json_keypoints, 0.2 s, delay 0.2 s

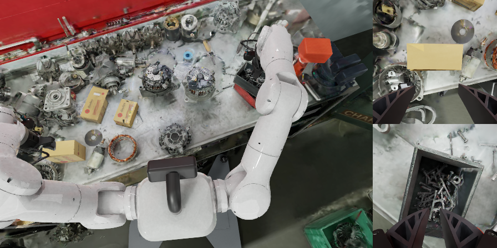R 525 -395 174, 7 -2 -100, 89 -46 7, 15. L 236 495 233, 0 0 -100, 3 -100 0, 70. Camera -48 -31 1150, 35 -2 -94, -9 -100 -1
{"right": {"points": [517.3, -393.3, 293.5, 509.8, -387.1, 172.6, 541.2, -403.5, 175.0]}, "left": {"points": [236.3, 494.5, 353.2, 237.8, 449.7, 233.1, 235.1, 540.0, 233.3]}}

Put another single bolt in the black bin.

{"right": {"points": [575.4, -318.3, 312.1, 585.3, -320.8, 191.2, 618.1, -334.0, 199.6]}, "left": {"points": [236.4, 494.4, 353.1, 237.9, 449.4, 233.0, 235.1, 540.0, 233.2]}}
